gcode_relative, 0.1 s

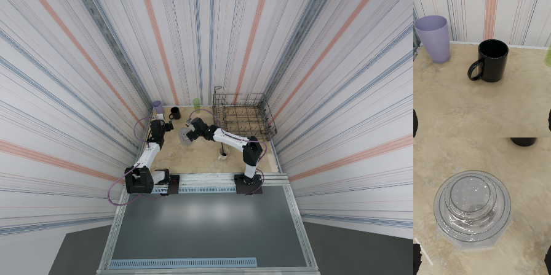R 310 109 207, 48 56 -68, 76 -65 1, 91. L 383 313 230, 92 7 -38, 9 -100 4, 91. Camera -167 -2 954, 49 0 -87, -1 -100 -1

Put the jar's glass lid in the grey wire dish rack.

G4 P0
